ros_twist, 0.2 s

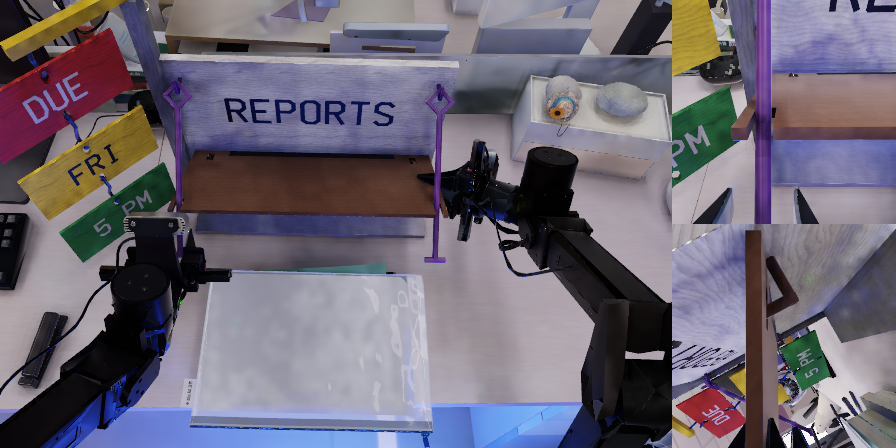R 482 -212 173, 53 81 -24, -46 4 -89, 6. L 408 157 189, 93 -10 -34, -11 -99 -1, 30. Camera 6 -6 899, 49 -7 -87, -10 -99 3

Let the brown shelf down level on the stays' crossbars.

right_twist: {linear: {x: 0.000, y: 0.000, z: 0.000}, angular: {x: 0.00, y: 0.00, z: 0.00}}
right_gripper: {position: 0.000}
left_twist: {linear: {x: -0.127, y: 0.016, z: 0.044}, angular: {x: -0.04, y: -0.09, z: -0.08}}
left_gripper: {position: 0.030}
